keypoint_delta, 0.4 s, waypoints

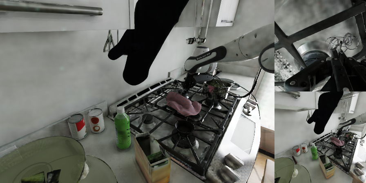R 373 451 933, -8 97 21, -93 0 -37, 6. Camera 503, -1 43 90, 100 1 0

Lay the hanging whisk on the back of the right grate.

R500500500518500507484500493
